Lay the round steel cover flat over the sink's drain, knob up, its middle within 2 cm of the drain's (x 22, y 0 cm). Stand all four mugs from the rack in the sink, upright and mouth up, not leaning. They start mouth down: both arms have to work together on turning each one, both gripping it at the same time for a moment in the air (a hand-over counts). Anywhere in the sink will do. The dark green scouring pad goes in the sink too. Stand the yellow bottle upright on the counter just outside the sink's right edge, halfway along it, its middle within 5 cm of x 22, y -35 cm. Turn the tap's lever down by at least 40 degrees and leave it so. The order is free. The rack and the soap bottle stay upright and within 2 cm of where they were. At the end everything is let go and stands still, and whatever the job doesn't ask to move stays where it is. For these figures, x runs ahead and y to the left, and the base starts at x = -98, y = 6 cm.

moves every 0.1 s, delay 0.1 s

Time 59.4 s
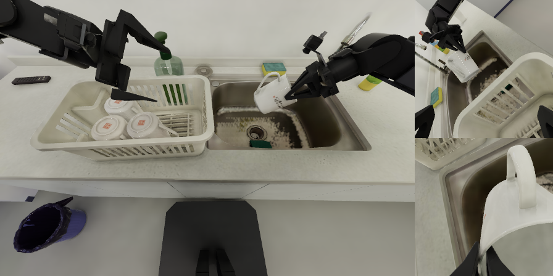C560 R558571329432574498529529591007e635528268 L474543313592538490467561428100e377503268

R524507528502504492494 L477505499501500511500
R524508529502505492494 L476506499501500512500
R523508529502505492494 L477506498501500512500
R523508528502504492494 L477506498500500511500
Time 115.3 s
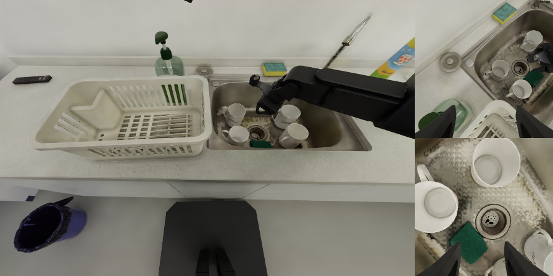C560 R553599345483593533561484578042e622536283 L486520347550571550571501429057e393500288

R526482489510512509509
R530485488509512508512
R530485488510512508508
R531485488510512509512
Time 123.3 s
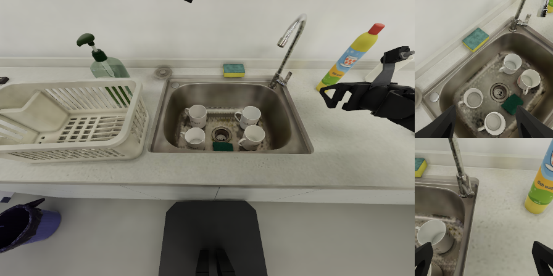C559 R600572336492547588600500509094e645521238 L486522346550571550571501429058e394501287

B502480500
B502480500
B502480500
B501485500
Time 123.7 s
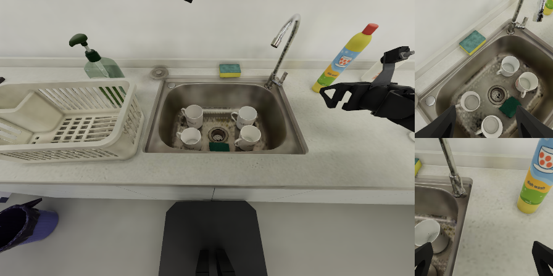C560 R603572336492547588600500509094e648521237 L489522346550571550571501429058e396501287

B501489500
B501494500
hold
hold
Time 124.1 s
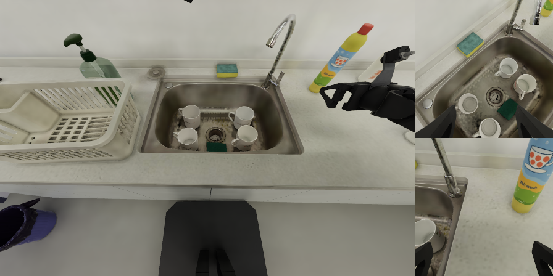C559 R601571333493547588600500508094e645520234 L487521345550571549570501428058e394501287

hold
R503499503501502500500 L492510508499495498500
R505497506502503500500 L483520516498491497500
R505496508503502500500 L476528520496488497500
R503496506 L477520517497490498500
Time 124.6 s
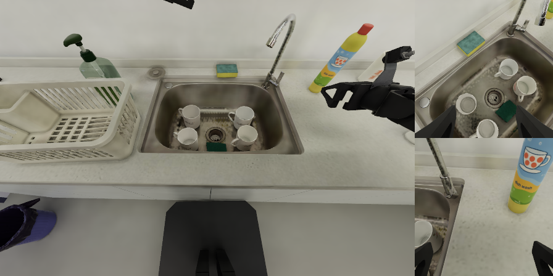C559 R603571333496546589600499505094e645520234 L486526347550571550573497432058e394503287

R505496507502502500500 L476517517498490498500
R505495509503502500500 L475520520499489497500
R507494511503503501500 L470527523497487497500
R503495509503502501500 L475521517497490498500
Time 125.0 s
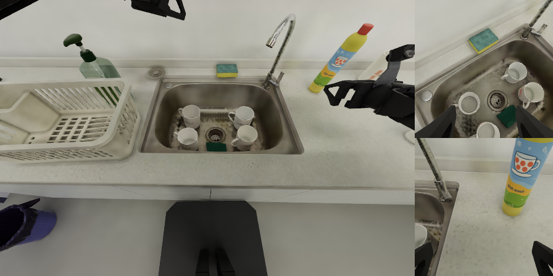C559 R605570335498545589600499503094e645520234 L479533354547570554581491442058e392507287

R502494509503501501500 L477518517498490498500e495515497
R503494510503501500500 L475519519498488497500
R505492512504503500500 L472526523497487496500
R502493510504502501500 L478515516498491497500
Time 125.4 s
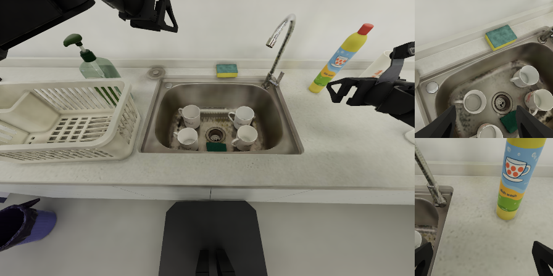C560 R610569340499543590600499502094e649520239 L473541360540571558588486455058e394512284

R500493510504501501500 L476514516498490497500
R504493510503502500500 L473516520498488496500
R504493511504502500500 L469525522496486496500
R502493510504501500500 L476518516497490498500
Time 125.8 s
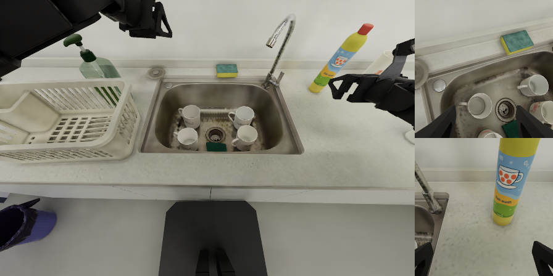C560 R611567342501540592600499499094e649521239 L466548367536571561593481467058e394516284

R503494509503501500500 L478516515498491497500
R504493511504502500500 L476517519498489496500
R505491512504502500500 L472526521496487496500
R502493510503501500500 L480518515497491497500e502515501
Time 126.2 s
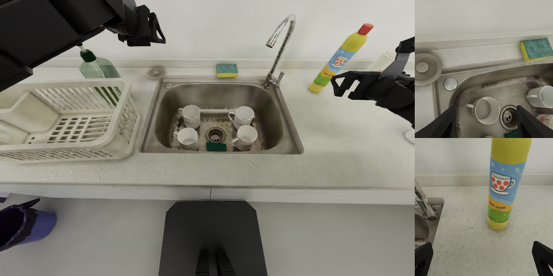C560 R613566344504538592600499497094e649522240 L458555373530571563595476481058e394521284

R503492510504502500500 L484516515498491497500e503515502
R503493511504502500500 L484518519499490496500
R503493512505502500500 L479525522497488496500
R502493510504501500500 L482517515497491498500
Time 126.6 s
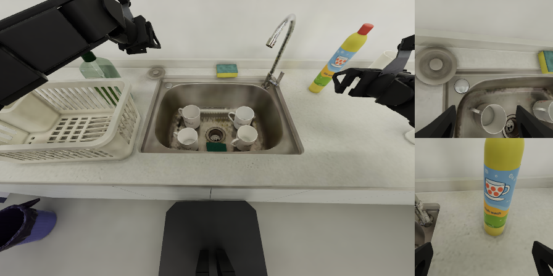C560 R615565347506536593600499494094e648523241 L451563379526572565596471494058e395526285

R503494509503501500500 L483516515498491497500
R504492511504502500500 L483517519498490496500
R504493512505502500500 L479527521496488496500
R500494510504501500500 L484519514497491497500
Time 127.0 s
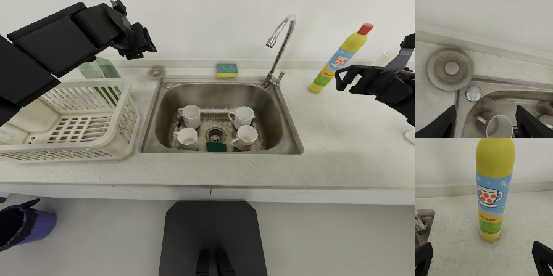C560 R617564349508533594600500491094e648524242 L444569385520573565594467507058e397529287

R502495510503502499500 L487519515498490497500
R503494513504502499500 L488522519498488497500
R502496513504502500500 L493526517496489497500
R504497514504502500500 L496521511497488504500e521513513
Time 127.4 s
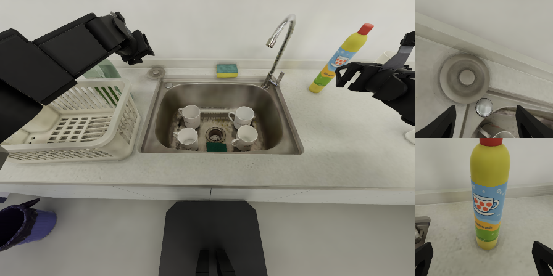C560 R619564351511531594599499488094e647526244 L438577391514574566591465521058e402533291

R505496516505502500500 L495513508499485511500e524508515
R506497518504502500500 L504511508499487512500
R505498518503502500500 L509511508498488513500
R503497513 L505504507500493509500
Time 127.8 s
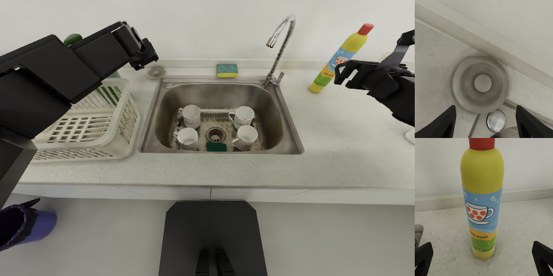C560 R621564356514528595599500485094e647528246 L437585394491577563588477541058e411536296

R502499512 L503497508501494508500
R501499513 L495496508501491509500
R501500513502501499500 L499499509501491509500
R499500509 L505497507501496506500
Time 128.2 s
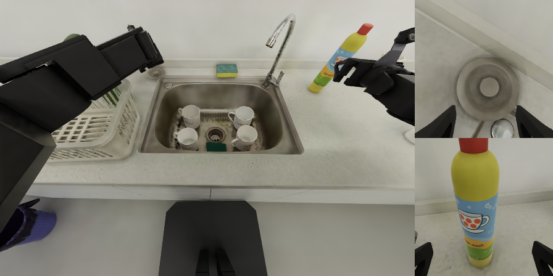C560 R623565359516527595599500484094e646530249 L437588395475576559585488551058e420536301

R498500509 L502497506501496505500
R499501509 L495496506501493507500
R499501511502500500500 L499497507501492508500
R497502511 L506497508501493508500
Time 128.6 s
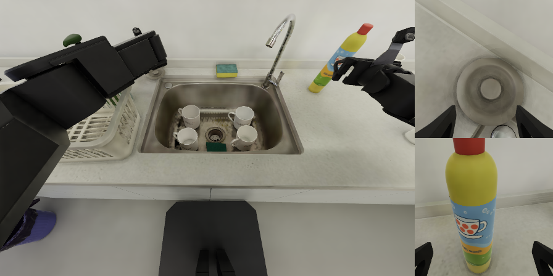C560 R624566362517526595599500483094e645532250 L438590396464575556581495558058e427537304

R498501508 L504495506501496505500
R498499506 L497493505501498503500
R498498504e498507502 L493491504
R497498504 L492490504
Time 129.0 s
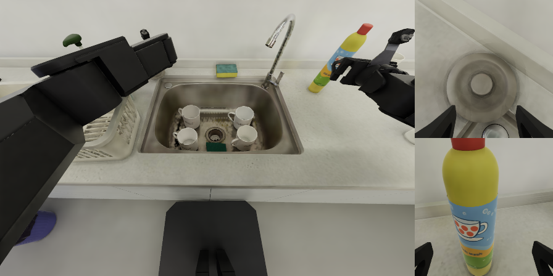C560 R624566363517526595598500483094e644533251 L441592397459574554579499561058e435537307

R496500503 L494490504
R497502503 L494490504
R498501502 L496493503
L496497501
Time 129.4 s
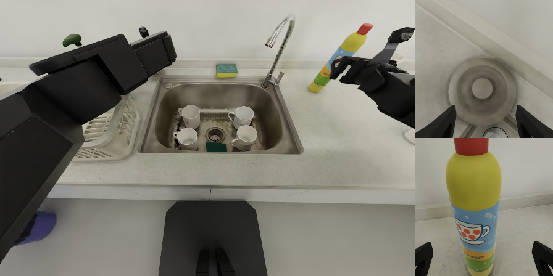C560 R623566364516525595599501483094e644534252 L440590397458573555579499561058e435536307

L496500500
L497500500
L497500500
L497500500
L498500500
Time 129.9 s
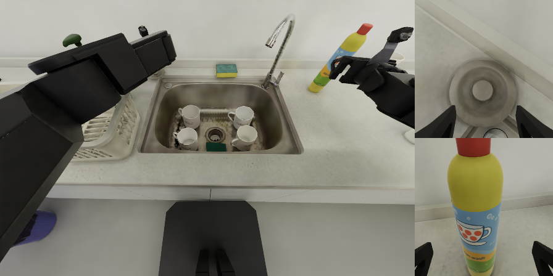C560 R623566364516525596599500483094e644534252 L440590398458572555579500561058e435536307

hold
hold
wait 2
L496508505499500499500
L492514510497500498500
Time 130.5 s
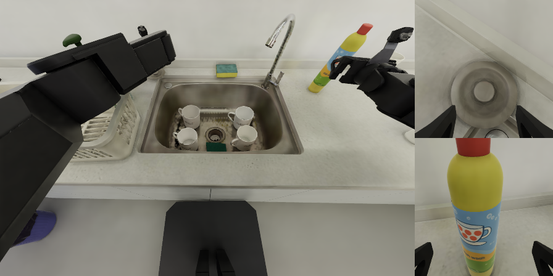C560 R623566364516525596599500483094e644534252 L439590398458572555579500561058e435536307

L489519510495498497500
L497519511495499496500
L504520506497499497500
L504520500
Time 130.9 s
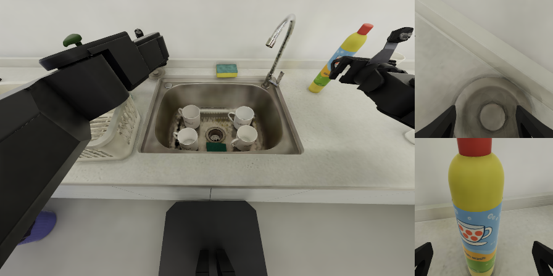C560 R623566364516525596599500483094e644534252 L433595403459575552579501561058e440535309

L507521497
L509521496
L513521496498501497500
L514520495498501497500
